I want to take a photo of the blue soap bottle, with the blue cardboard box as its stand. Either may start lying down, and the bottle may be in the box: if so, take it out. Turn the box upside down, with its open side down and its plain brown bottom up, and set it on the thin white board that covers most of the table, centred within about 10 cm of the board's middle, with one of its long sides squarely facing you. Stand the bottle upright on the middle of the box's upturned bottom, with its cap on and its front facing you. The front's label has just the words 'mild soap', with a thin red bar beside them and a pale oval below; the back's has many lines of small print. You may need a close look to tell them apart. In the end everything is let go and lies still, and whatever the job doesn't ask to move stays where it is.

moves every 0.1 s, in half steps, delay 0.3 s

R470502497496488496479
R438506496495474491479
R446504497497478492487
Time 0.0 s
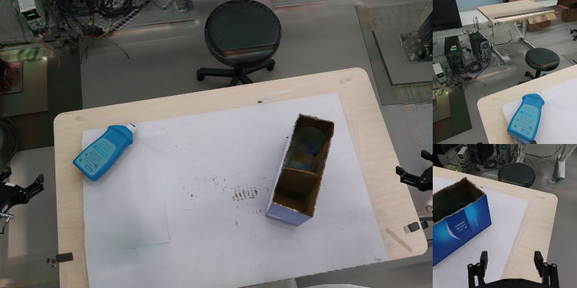C570 R611708321457557570586503551070e622681200 L393705312517558580598501479069e415681190

R448504497495478491500
R434504495493472489500
R448500497497478492500
R448502497497478494500
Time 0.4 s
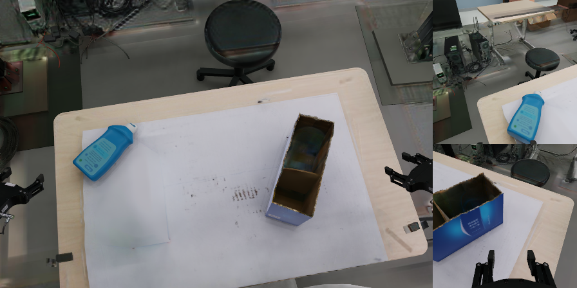C570 R599709320449563559575500566049e626679203 L393705312517558580598501479069e415681190

R434506495493474491500
R448502497495478491500
R448500497497478492500
R436504496495472489500
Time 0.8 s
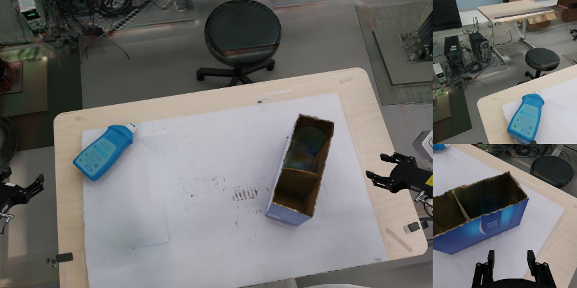C570 R587710319443568547564500577049e631675210 L393705312517558580598501479069e415681190

R448500497497478492500
R452500499497480492500
R446504497495478491500e521470554
R450500499497478492500e519468554
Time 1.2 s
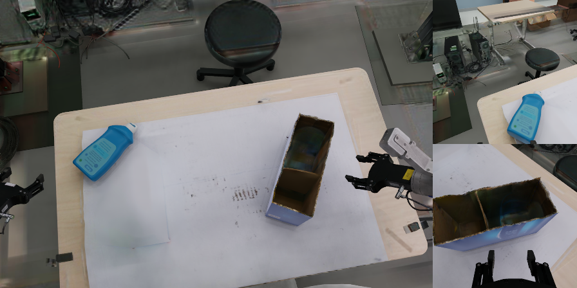C570 R578711318441572537552499585049e635672218 L393705312517558580598501479069e415681190

R476500502499488494500
R480498502498490498500
R476502500498490498500
R476500500498490496500
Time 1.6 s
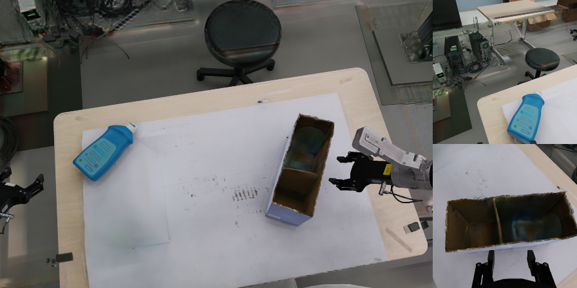C570 R568712317440576526540499592049e638668227 L393705312517558580598501479069e415681190

R480500500498490496500
R484498502500492498500
R488498503500494498500
R490500501e506484517
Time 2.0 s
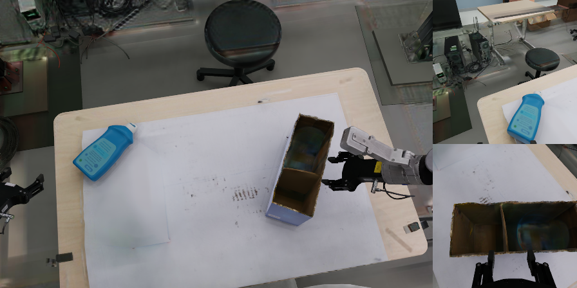C570 R564712317440577521533500594049e638666232 L393705312517558580598501479069e415681190

R490500501500496498500e506482517
R492502499500494496500
R490500501
R494498501
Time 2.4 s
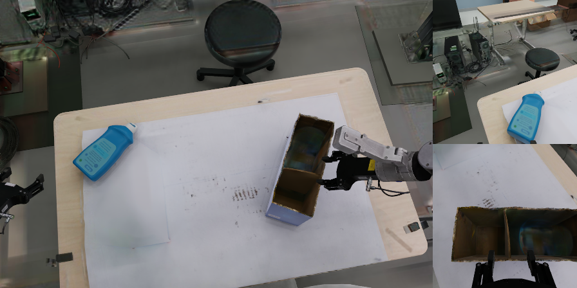C570 R561712317440578519531500595049e638665235 L393705312517558580598501479069e415681190

hold
hold
hold
R483524504498498500500
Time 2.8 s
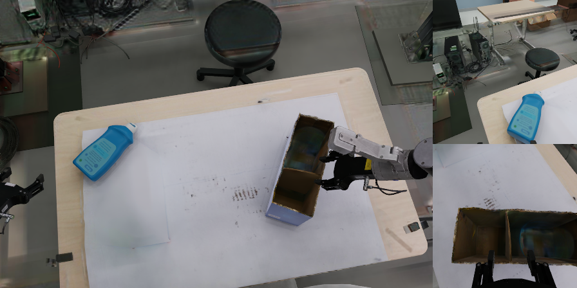C570 R560712317441579518529500596049e638665237 L393705312517558580598501479069e415681190

R469550509
R463554512
R465548511
R477528508
R479524506
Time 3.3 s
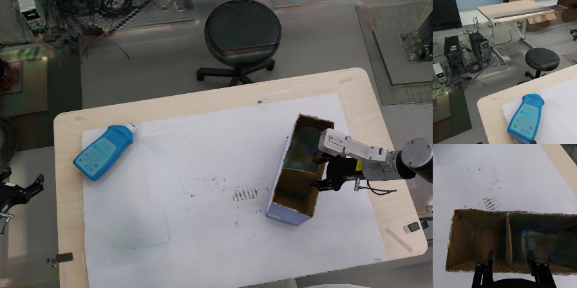C570 R556720318441579517528500596049e635668239 L393705312517558580598501479069e415681190

R481526508
R483518504
R494506503500500500460
R500500504502500500460
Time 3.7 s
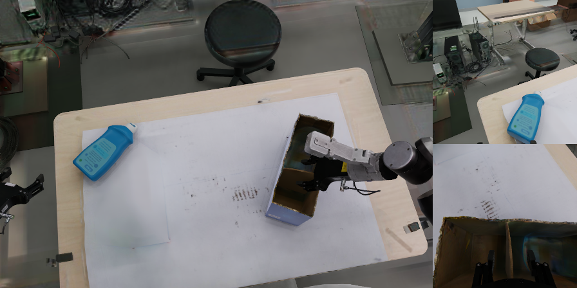C570 R551727319441579517528501596049e632673240 L393705312517558580598501479069e415681190

R500500502502500500463
R500502500500500500483
hold
hold
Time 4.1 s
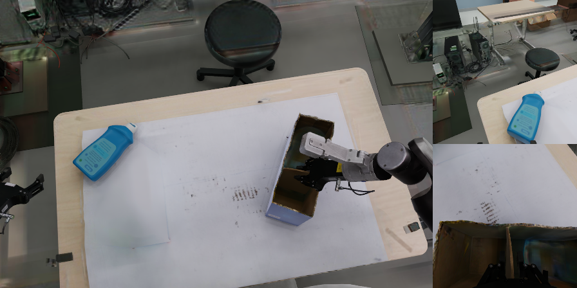C570 R550727320441579517528500596005e631674241 L393705312517558580598501479069e415681190

hold
R500472500
R500444500
R502454504
R501482506
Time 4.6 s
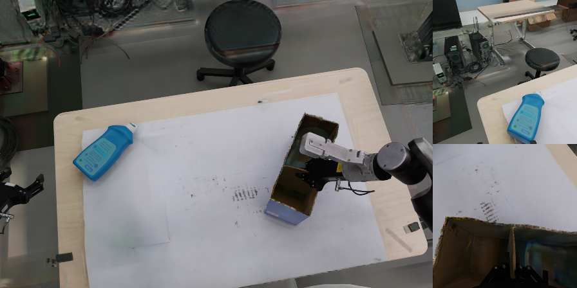C570 R551726319441579516528501596005e631673241 L393705312517558580598501479069e415681190

R500496502
hold
hold
hold
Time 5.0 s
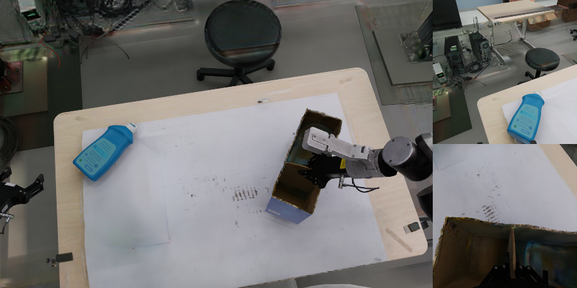C570 R550721320442579519531500595005e630674241 L393705312517558580598501479069e415681190

R470498497500516500496
R442500496500530500496
R449498491500518502496
R448498493500520502496
R438500498500532500496
R443496488500518504496
R445496490500518504496
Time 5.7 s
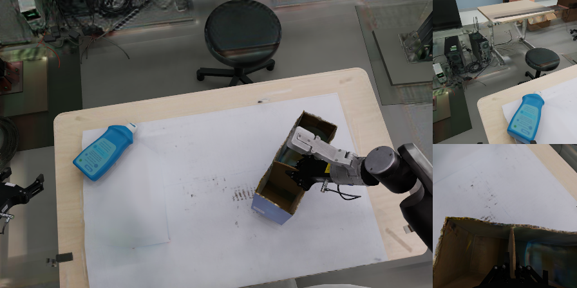C570 R543721321447580528547499588005e625680240 L393705312517558580598501479069e415681190

R440502498500530500496
R445498488498518502496
R454500497501528494496e493486550
R440502496501536494496e450520537
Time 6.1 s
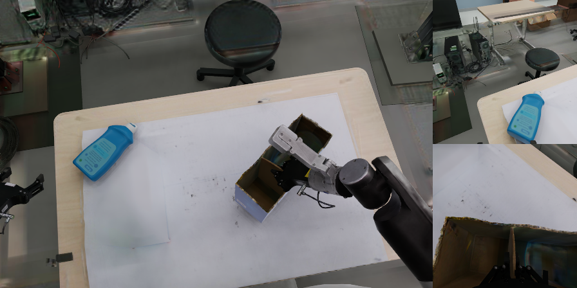C570 R530721319449578536560502580005e617687241 L393705312517558580598501479069e415681190

R447500491498526498496e453520527
R431498487498530500496e416546512
R428496493500532498496
R437498490498522502496e416540496
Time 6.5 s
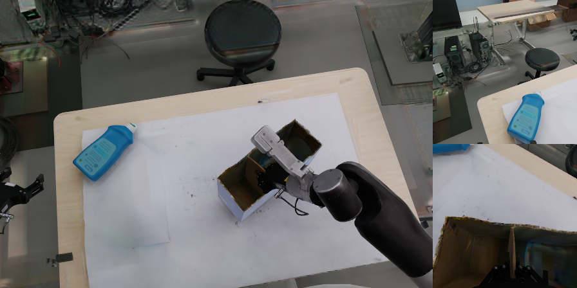C570 R522721319460580545575500566005e609690246 L393705312517558580598501479069e415681190

R447506487497516506496e448518501
R468512501502518500496
R462512494500514500496
R469512493498512500496e475502514
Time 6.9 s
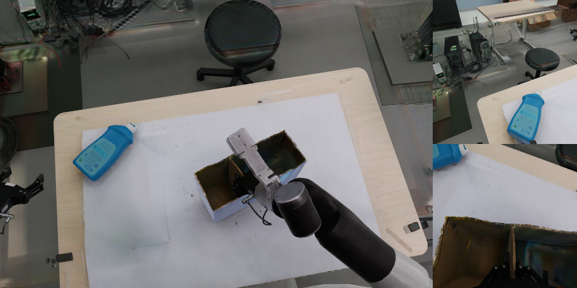C570 R513721318468580551584500554005e597696247 L393705312517558580598501479069e415681190

R476510496498510502496e488494521
R488504503
R496506502
R498508500
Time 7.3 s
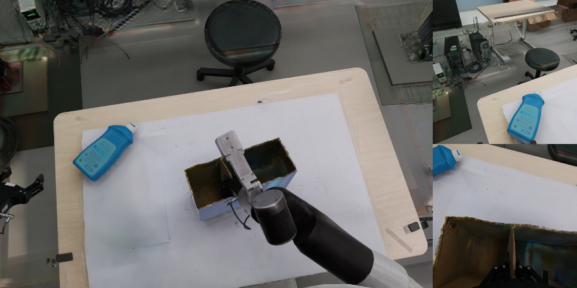C570 R506724317472580553589501546005e591697247 L393705312517558580598501479069e415681190

R500512500e513492515
R502514500e514490518
R504512504
R502510502
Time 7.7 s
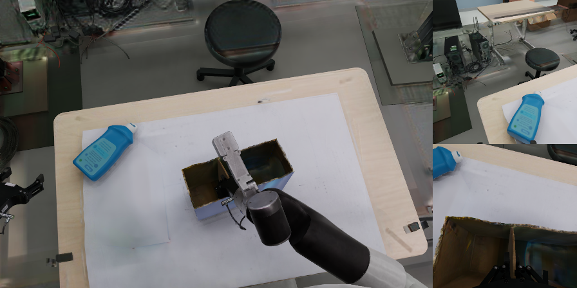C570 R505725317472580553589502545005e591696249 L393705312517558580598501479069e415681190

R504506502
R504502500
R504502500
hold
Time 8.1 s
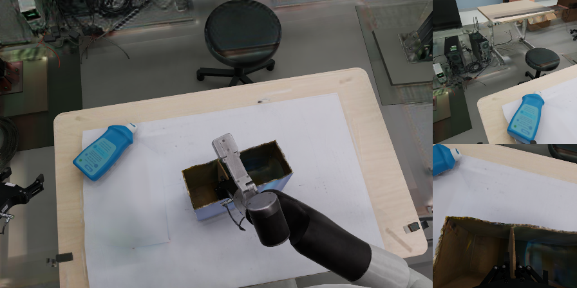C570 R505727317472580553589501545005e593695250 L393705312517558580598501479069e415681190

hold
R502502500500502498535
R502502500500502498535
R498502498500500500527
R498502498500500500508
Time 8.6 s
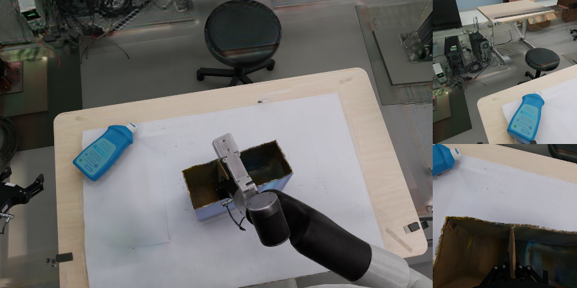C570 R506727317473580554589500545012e593695250 L393705312517558580598501479069e415681190

hold
hold
hold
R505472494 L522510498497500488470
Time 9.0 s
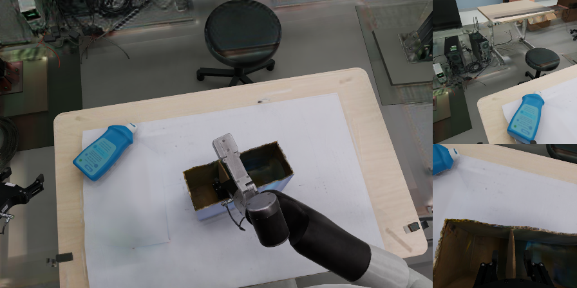C570 R506727317473580554589500545038e592696250 L393705312517558580598501479069e416682190

R507442489 L543520494492498475470
R501438490 L545520496492500475480
R511448495500492504500e450532433 L551520497493500473495
R518458484493488507500e538492506 L561526494491498467500
R554464520506478501500 L569532493490498463500
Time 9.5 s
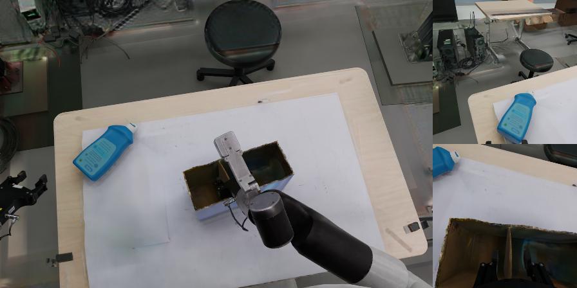C570 R507717316472579554588499547038e592696248 L401708311525559577597485480040e418684191

R563480530508470501500 L569530495490498463500
R578492540510468499500e664400551 L567530495490498463500
R579496536510466499500e667370543 L567530495490498463500
R586496541512464497500 L569530495490498463500
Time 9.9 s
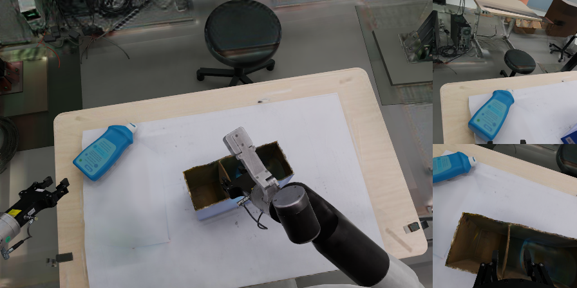C570 R513712316460577549580503560038e601692248 L412713309537557574591462484040e423687192

R587500539512462499500e616364506 L569528495490500463500e526516503
R589500539510462499500e589380495 L569530493490500461500e524512500
R589502537508462499500e562402488 L563534492488498463500
R583504538510464501500 L567534491488498463500
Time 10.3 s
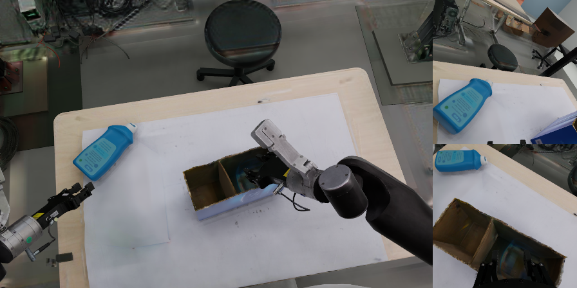C570 R524711322444572541561501579038e626671253 L426719308551550570577438488040e429692194

R575508534508464503500 L567532493490498463500
R571520531508466501500 L567530495490498463500
R565528531508466503500 L569530495490498463500e528510501
R558540524506466503500 L569528495490498463500e524508498
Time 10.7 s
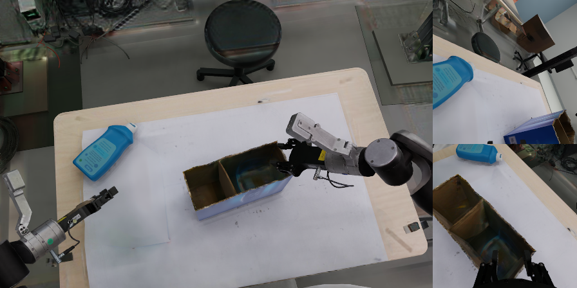C570 R539712328432568527534497594038e636656253 L440726306562540567558419495040e435695194

R548544523508466505500 L565536489487498465500
R529552513508464505500 L569534491488498463500
R515560510506466505500 L569532491488498463500
R500558504506468505500 L563528494489500465500e516504504
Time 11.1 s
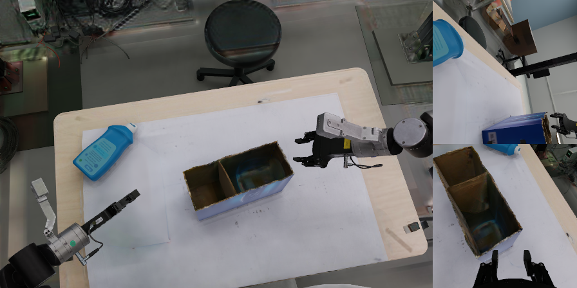C570 R551719332425565511508491599038e634657256 L453731305570527566535406502040e441697195

R494552503506474505500 L551526493491500471500
R492540501504478504500 L541522494492500479500
R496522502502488502500 L524510498495500487500
R496518502502490500500 L520506500497500488500e486496497
